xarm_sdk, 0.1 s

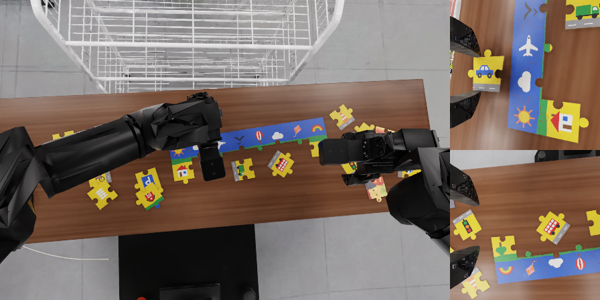R 353 -391 139, -1 1 -100, 100 -4 -1, 61. L 491 -51 70, 23 3 -97, -16 99 -1, 52. Camera 301 -30 929, 12 -10 -99, -7 -99 9
right.set_servo_cartesian([352.6, -390.7, 139.4, -179.2, -0.4, 87.9])
right.set_gripper_position(527)
left.set_servo_cartesian([491.4, -51.2, 70.3, -179.5, 13.1, -170.7])
left.set_gripper_position(452)

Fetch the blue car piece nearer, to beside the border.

right.set_servo_cartesian([352.6, -390.5, 139.4, -179.2, -0.4, 87.8])
right.set_gripper_position(520)
left.set_servo_cartesian([496.9, -62.9, 59.5, -180.3, 13.9, -173.5])
left.set_gripper_position(358)
